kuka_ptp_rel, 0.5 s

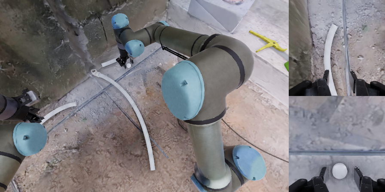R joints 101 -48 76 -118 -91 -11, 691 -80 31, 0 0 -100, -39 92 0, 55. L joints 74 -99 123 -123 -83 -123, 455 394 167, 16 7 -98, -93 -31 -18, 41. Camera 153 -3 752, 37 -13 -92, -33 -94 0

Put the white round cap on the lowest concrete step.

R: PTP_REL {A1 0.02, A2 -0.08, A3 0.15, A4 -0.24, A5 0.01, A6 0.07}
R: GRIP(0.0)
L: GRIP(41.1)
